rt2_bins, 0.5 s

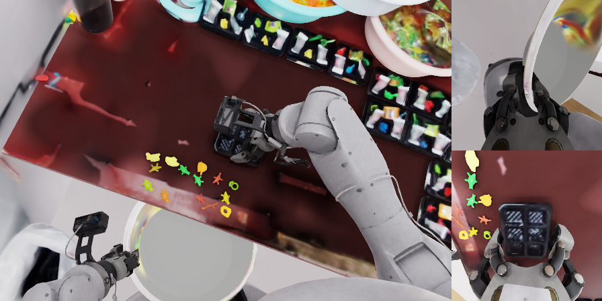R 431 -28 29, 15 39 -91, 93 -36 0, 99. L 193 208 -78, 33 -45 -83, 13 -85 52, 7. Camera 151 193 854, 29 -21 -93, -6 -98 20

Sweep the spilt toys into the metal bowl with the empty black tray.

0 130 128 122 129 128 128 52 128 128 128 128 128 128 255
